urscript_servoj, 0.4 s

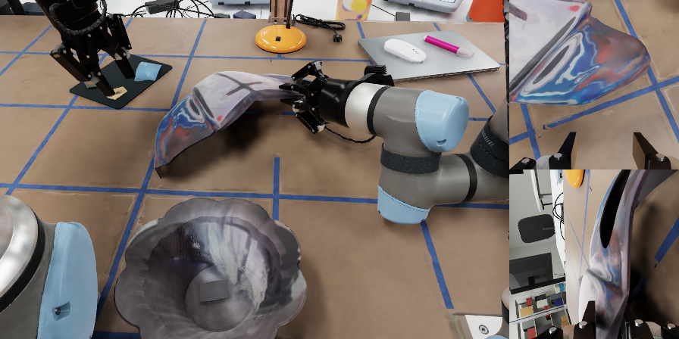R joints 99 -45 134 -245 -57 84, 507 -14 87, 67 66 -34, -33 -15 -93, 22. L joints -74 -90 -119 -73 74 127, 435 281 146, -10 -32 -94, -94 34 -2, 51. Camera -68 11 481, 68 5 -73, 6 -100 -1
servoj([1.7239, -0.7925, 2.3370, -4.2837, -0.9882, 1.4658]) # right
rq_move(191) # right
servoj([-1.2980, -1.5668, -2.0723, -1.2670, 1.2984, 2.2211]) # left
rq_move(106) # left

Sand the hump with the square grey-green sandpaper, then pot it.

servoj([1.7223, -0.7923, 2.3404, -4.2798, -0.9881, 1.4635]) # right
rq_move(254) # right
servoj([-0.9421, -1.8471, -1.9594, -1.1924, 0.9295, 2.1189]) # left
rq_move(108) # left
